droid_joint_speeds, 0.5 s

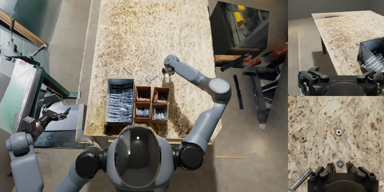R joints -152 -56 98 72 154 -32 53, 603 -216 12, 17 -3 -98, -17 -98 0, 31. L joints 130 -51 -111 -122 -53 34 51, 307 448 272, 77 -32 -56, -39 -92 -1, 103. Camera 21 -11 1248, 32 -2 -95, -3 -100 1

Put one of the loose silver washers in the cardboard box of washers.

[0.00, 0.00, 0.00, -0.01, 0.00, -0.01, -0.02, 0.89, 0.00, 0.00, 0.00, 0.00, 0.00, 0.00, 0.00, 0.00]
